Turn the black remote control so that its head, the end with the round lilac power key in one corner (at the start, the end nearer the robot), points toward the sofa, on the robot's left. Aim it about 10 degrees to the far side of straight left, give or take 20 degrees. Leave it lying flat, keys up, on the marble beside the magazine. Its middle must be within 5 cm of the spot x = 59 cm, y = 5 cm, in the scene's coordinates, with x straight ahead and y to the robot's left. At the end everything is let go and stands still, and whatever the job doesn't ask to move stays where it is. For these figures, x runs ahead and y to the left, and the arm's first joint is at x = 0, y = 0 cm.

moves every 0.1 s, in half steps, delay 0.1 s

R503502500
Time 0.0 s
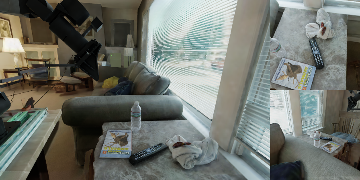C516 R468522367568571519527499404073

R513506503499498502500
R526512506498496506500
R544524510494494510500
R559544513492492516500
R569564514491490521500
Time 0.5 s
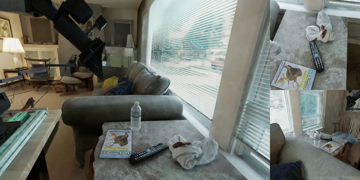C516 R472521369568571519529499404073

R579576514491490524500
R587586515491488524500
R589600515489486525500
R589616515491484526500
R586632512491482526500
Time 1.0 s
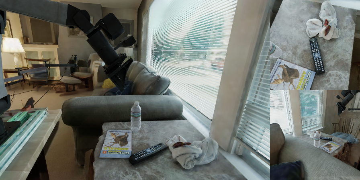C516 R490535373557580519535498406073

R580648507491482529500
R571660505493482528500
R563668503493482528500
R550672500495482527500
R539670496497484526500
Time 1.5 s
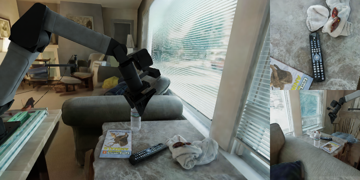C516 R508563376542589520544500410073

R526666493497486526500
R515658492496486523500
R503646490498488522500
R493628489499488520500
R491606489499492517500
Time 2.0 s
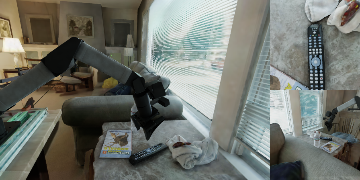C516 R514590377529593522551504414073

R489580488498494514500
R486556488499496510500
R483542489499498510500
R482538490499498510500
R482538490499498510500
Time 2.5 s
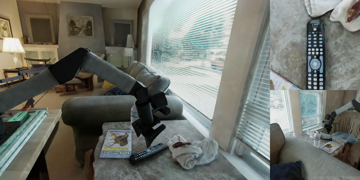C516 R515597376526594523553506416073

R482538490499498510500
R483538489499500510500
R485536490498500509500
R486528491499500507500
R490512497
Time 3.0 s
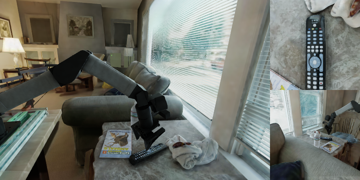C516 R514601375524594523553507416073

R494502501
R494500501
R496500499
R496500499
hold
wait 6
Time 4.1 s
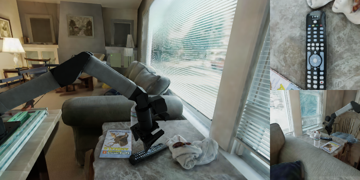C516 R513603375522595523553508416073

R502496501
R502496501
R502496501
R510518506497500500500
R517542511
R524558515
R520568517494500501500
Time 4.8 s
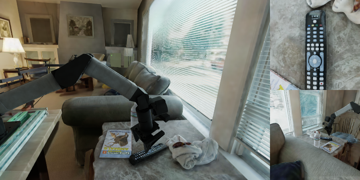C516 R514605375521595523553508416073

R515552513
R517538514
R520528517
R520520517
R516524516
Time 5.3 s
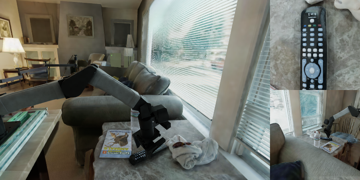C516 R515613376520595522554508416073

R513528513
R513526513
R510526513
R511524515
R511520515
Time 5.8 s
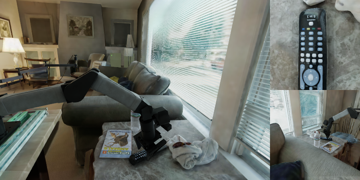C516 R517616377520595522554508416073

R510520513
R510520513
R511518512
R508518512
R507516511
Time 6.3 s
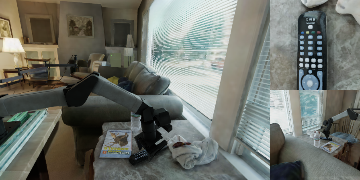C516 R518618378520595522554508416073

R504514511
R504514511
R502514510
R502514510
R504512508
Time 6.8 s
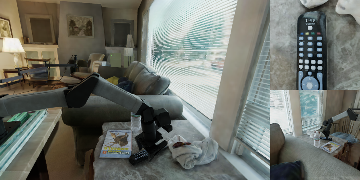C516 R518619378520595522554508416073

R503506505
R504500501
R504496498
R504496498
R504496498
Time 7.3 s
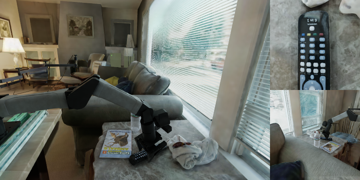C516 R518620379521596521553507416073

R504496498
R503498500
hold
R503498500501500498461
R503498500501500498461
R500498500501498498476
R497498500502498501490
R497500500502498501491
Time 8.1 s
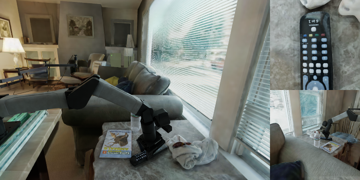C516 R519620379521595521553506416045

R497498500500498500491
R502490501
R506482502501500498490
R510470503501500496490
R515458504502500494490
R513446503
R513432503
R515416504502500494490
R516402506502498494490
R523400506503498490490
R532400508503500487490
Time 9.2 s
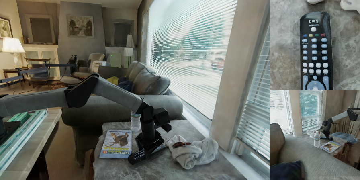C516 R516618379518596520553508416045

R534408510504500485490
R532418508504500485490
R533424507504500485490
R530428507503498487490
R529432509503498487490
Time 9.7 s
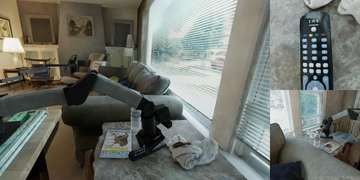C516 R517614379518596520553507416045

R529432509503500487490
R532436508504500485490
R526448506503500487490
R515470504502500494490
R504498501
